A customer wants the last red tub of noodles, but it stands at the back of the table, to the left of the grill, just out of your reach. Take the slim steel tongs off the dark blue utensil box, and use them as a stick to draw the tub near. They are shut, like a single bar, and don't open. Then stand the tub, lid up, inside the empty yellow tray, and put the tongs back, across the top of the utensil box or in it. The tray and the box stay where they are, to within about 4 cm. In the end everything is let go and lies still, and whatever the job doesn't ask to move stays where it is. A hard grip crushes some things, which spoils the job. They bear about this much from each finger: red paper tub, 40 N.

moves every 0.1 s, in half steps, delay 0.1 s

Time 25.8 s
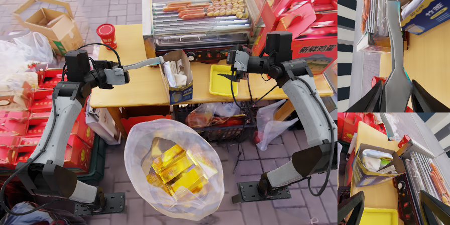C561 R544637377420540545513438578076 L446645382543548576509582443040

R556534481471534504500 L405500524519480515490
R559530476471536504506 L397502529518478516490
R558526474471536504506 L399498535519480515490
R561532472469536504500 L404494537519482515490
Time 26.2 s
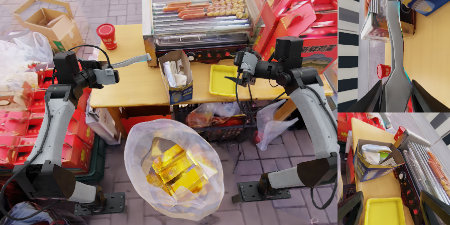C561 R551636373427542553525444579080 L433646384534545583509586449040

R545538481471526504500 L434500531515486511490
R543544482469526504500 L433510537512488510490
R543548479467528506500 L429518544509488510490
R554548473466532504500 L410524553508486512490
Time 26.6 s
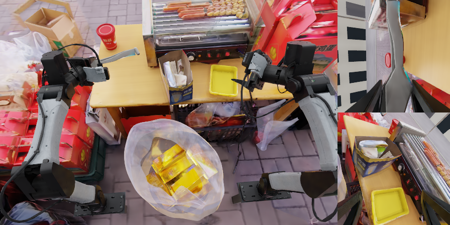C561 R557636369433544559536449578082 L422642387526540588507590457040

R545540475470526503500 L421528550507488510490
R545536475471528504505 L425522552508490509490
R548542475469528504505 L427506553512490510490
R555544471466532504500 L414498557516488512490
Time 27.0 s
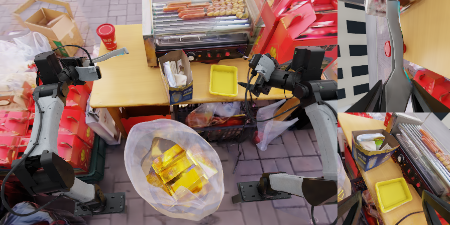C561 R564636365439547564546455577085 L411647392518540590506591458040

R545544475469526504500 L427496551514490509490
R544544474470526506500 L427500551514490509490
R547544471469528507500 L424498553515490511490
R554544467466532507500 L411500557516490512490
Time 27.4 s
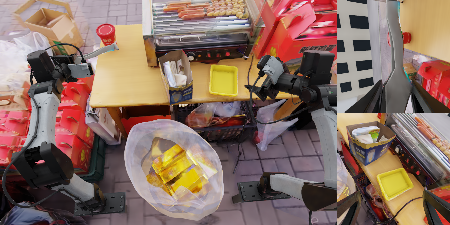C561 R570637362446551567555462574086 L400647397511537592505593462040

R542542472470526506500 L423502549514490509490
R544542471470528506506 L425504552514490509490
R548540470469530507506 L428504558514490509490
R555538466467534506500 L418502564516490512490
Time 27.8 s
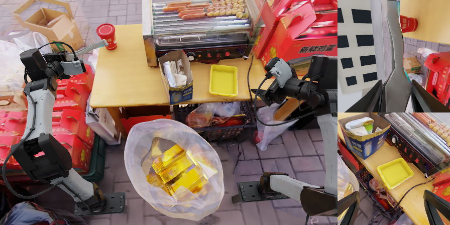C561 R577638358454556569565469569090 L389648403505533594503594467040

R557536461466534507500 L410512571515486513490
R556530460469534507500 L410518574514486512490
R554524459471534507500 L414518578514484512490
R540520466476526506500 L434514558512486510490
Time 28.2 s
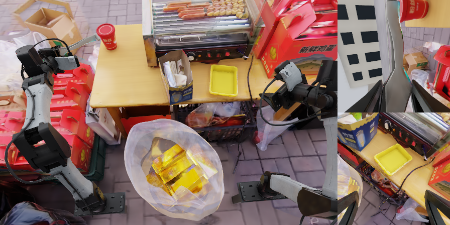C561 R585641353464563569576477561092 L378649412500528596500596472040

R537518466476524506506 L438518562512484510490
R540520466476526506506 L439520569512484510490
R547522465474530507500 L433522583514482512490
R538524468477526507500 L440530571509484510490
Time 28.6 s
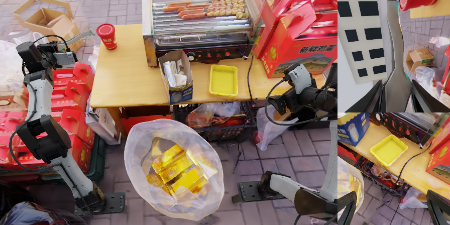C561 R591641349471567568583482553097 L372650421495523597497597476040

R522520477481516506500 L449536563507484507490
R509518483486510505500 L456530556507486507490
R505514490488506505500 L461524552507486507490
R505512493490506504500 L463528545505488506490
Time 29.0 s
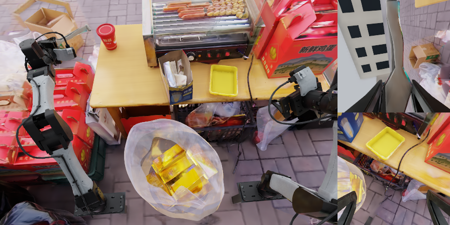C561 R595643346475570566587486548097 L366652429490520597495598480040

R505512493491506505500 L466534540504488504490
R506512495491506505500 L470538535500490503490
R504512496493504504500 L473542533500490503490
R501510499494502503500 L476542530499490501490
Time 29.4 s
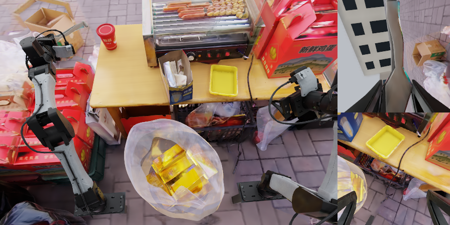C561 R595643345475571566588487547097 L363651434487516598492598483040

R501506501 L477546529497490500490
R501506501 L479548530497490500490
R501504504 L480550526494492500490
R501502504 L486552521493494498490
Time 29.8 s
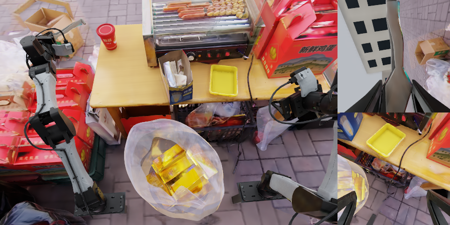C561 R595644345475572564588489546097 L361651436484513598491599486040

L489550518493494498490
L491548514493494498490
L491546514493494498490
L491546514493494498490
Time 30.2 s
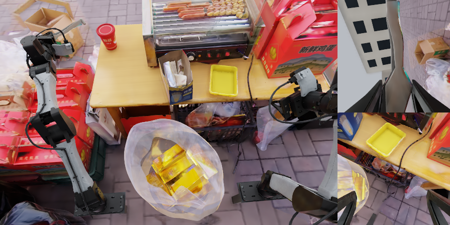C561 R595644345475573564588490546097 L361652437484513598491598485040

L494542514494496497490
L495532510
L500512506
L501494501
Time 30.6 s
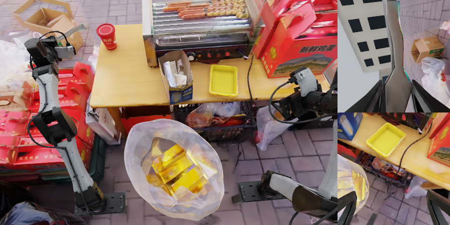C561 R595644345475573564588490546097 L359659439482518597493598481040

L501484499
L501486499
L501490499
L501490499
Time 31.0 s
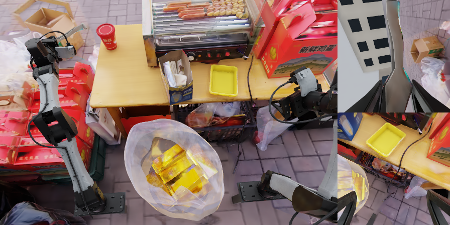C561 R595644345475573564588489546097 L359659439482517597493598481040

L501490499
L501490499
L501492499
L501492499
L501492499
L501492499
L501492499
L500492497
L500492497
L501494499
L500496497
L500496497
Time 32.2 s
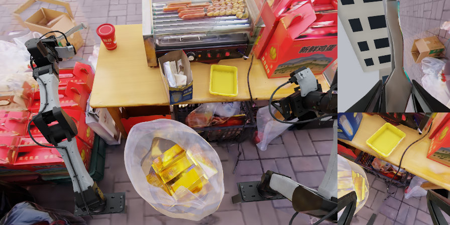C561 R595644345475573564588489546097 L359658439482517597493598482040

L500496497
L500490497
L500488497
L500488497
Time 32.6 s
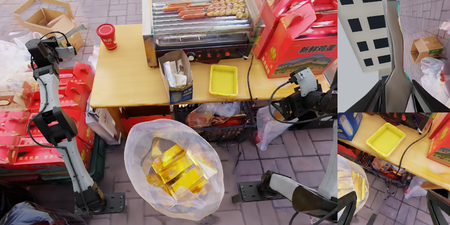C561 R595644345475573564588489546097 L359659439482517597493598481040

L510508508
L522528518
L533552530
L541568539
L539578543500500503490
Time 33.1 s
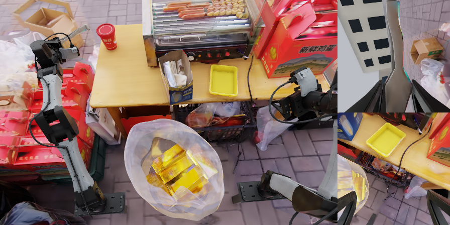C561 R595644345475573564588489546097 L363662441483517597493598482040

L532598547
L525630551494496500490
L509636543490494498490
L505634538487494498490
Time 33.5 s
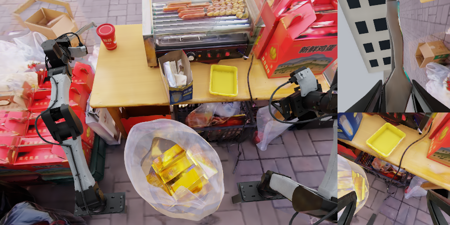C561 R595644345475573564588489546097 L371665446484512598490599487040

L508618536490496498490
L512604537
L521594535497502500490
L527588530497508500490
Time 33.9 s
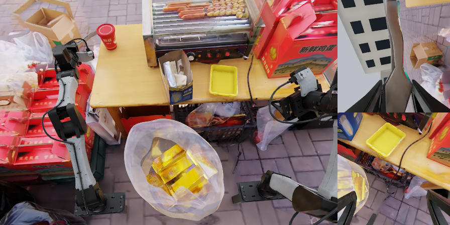C561 R595644345475573564588489546097 L373677450483515597491598483040

L527574521497518500490
L526558517497526500490
L531554513497536500490
L535556509496542501490
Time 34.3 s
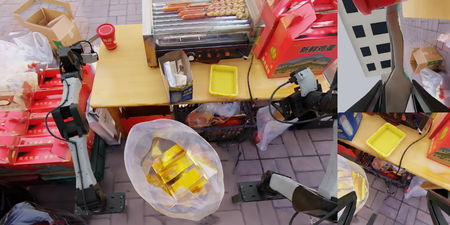C561 R595644345475573564588489546097 L378679452490514598490598485040

L541562503493546501490
L541568498491548502490
L541576492490548501490
L543582491487548501490
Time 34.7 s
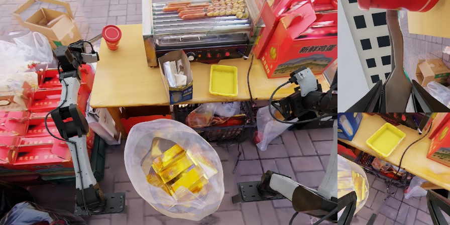C561 R595644345475573564588489546097 L384676452507511599488599490040

L543584485487548501490
L540584482487546501490
L534584477486544502490
L528586474484542501490
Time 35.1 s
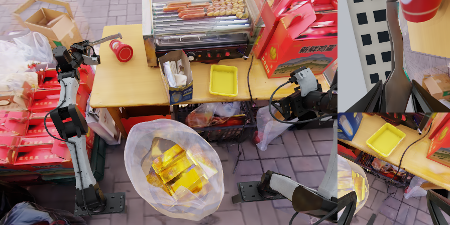C561 R595644345475573564588489546097 L391676450528509596485599495040

L525586471483542499490
L530588470483542499490
L531590472480538499490
L531592474480534499490
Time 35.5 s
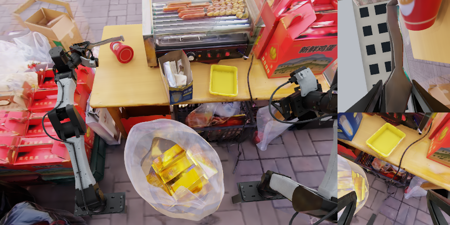C561 R595644345475573564588489546097 L393675447540508591483599499040

L530592473479532498490
L527594473478532496490
L525594471478530496490
L524594473475528496490
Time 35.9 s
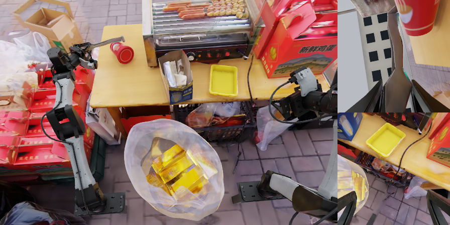C561 R595644345475573564588489546097 L395674445548507588481598502039

L519594477475522496490
L518592481473518495490
L515592484473516495490
L515592484473514495490
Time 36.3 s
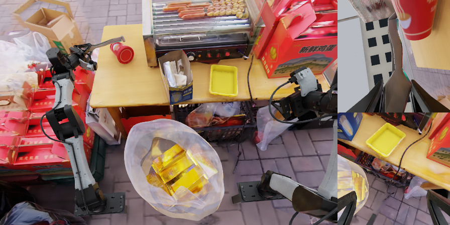C561 R595644345475573564588489546097 L396675444551507586481598504038

L513592485473514495490
L513592485472514493490
L513588488473512495490
L510584491473510492490
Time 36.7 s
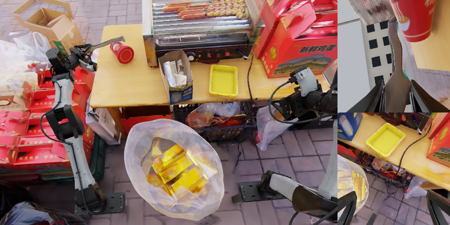C561 R595644345475573564588489546097 L396675443554506584479598506038

L507584493472506490490
L503578497473502492471
L503576497473502492471
L503574497473502492471
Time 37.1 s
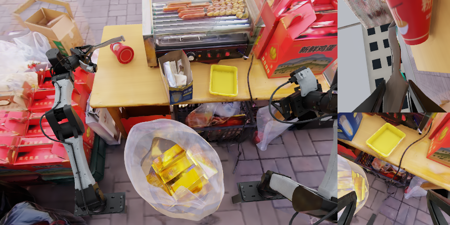C561 R595644345475573564588489546097 L397675442556507583479598506031

L504564496473502492490
L504554496473502492490
L503536494473502492490
L505518493473502492490
L505502493476500492490
L503488494481500491490
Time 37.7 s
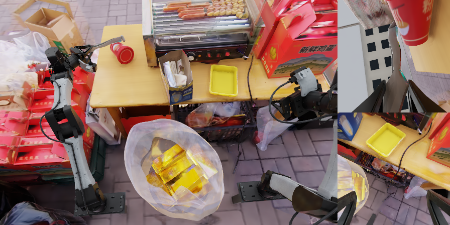C561 R595644345475573564588489546097 L397675442556510582480598502031

L497484503486490494490
L492480512492480497490
L488480519496470501490
L482480525497462503490
